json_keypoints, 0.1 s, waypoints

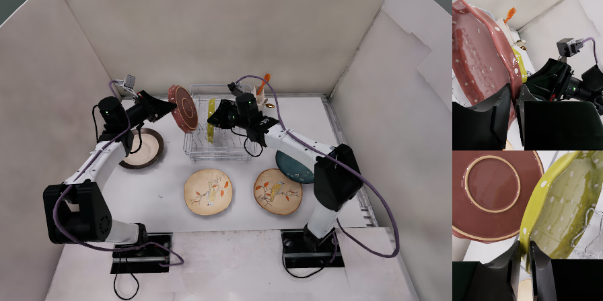R 412 47 228, 62 70 -35, 42 -68 -60, 12. L 416 183 303, 71 -70 -3, -41 -45 79, 11. Camera -105 8 852, 52 -2 -86, -3 -100 0
{"right": {"points": [337.2, -37.0, 270.5, 404.9, 57.9, 237.7, 418.3, 36.4, 218.6]}, "left": {"points": [330.6, 267.4, 306.4, 409.9, 176.4, 315.6, 422.8, 190.6, 290.7]}}

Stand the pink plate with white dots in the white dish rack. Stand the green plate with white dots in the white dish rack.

{"right": {"points": [338.8, -37.1, 265.9, 409.1, 53.4, 228.9, 417.3, 39.8, 216.7]}, "left": {"points": [331.0, 267.7, 307.7, 412.2, 178.9, 311.1, 420.4, 188.0, 295.3]}}
